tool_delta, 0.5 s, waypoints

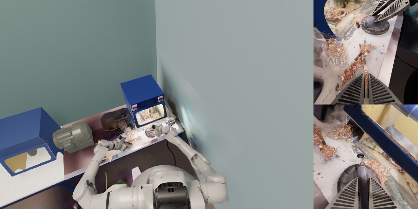R -83 1280 759, -48 76 44, 33 -31 89, 23. L -269 1299 626, 45 79 41, 72 -5 -69, 7. Camera 1322, -2 76 65, 100 2 0

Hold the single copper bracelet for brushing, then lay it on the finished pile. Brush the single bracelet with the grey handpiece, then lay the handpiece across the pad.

R501498501501500499515 L500500500500500500513
